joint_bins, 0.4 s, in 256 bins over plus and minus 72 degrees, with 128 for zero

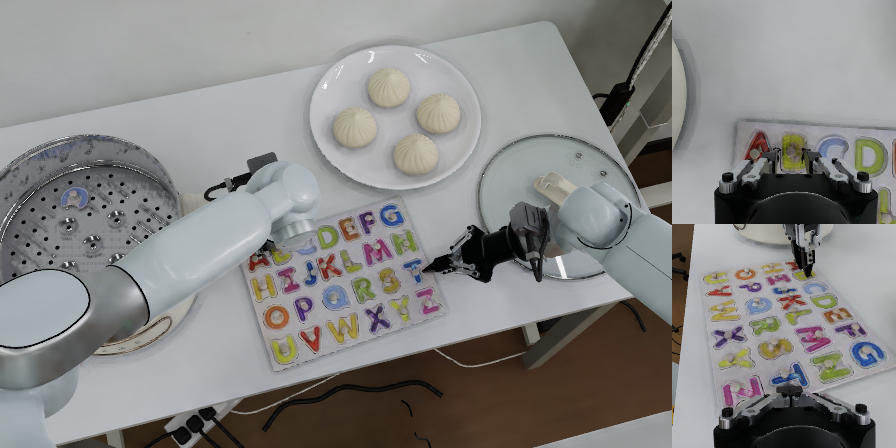R joints -30 36 -28 70 27 4 -52, 463 -220 14, 18 69 -70, 97 -24 1, 0. L joints 167 81 -101 -62 -152 18 -59, 563 13 19, 18 5 -98, 13 -99 -2, 25. Camera 118 33 1071, 40 -11 -91, -26 -96 0

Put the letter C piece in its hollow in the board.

128 128 128 128 128 128 128 0 119 121 125 115 125 132 122 75
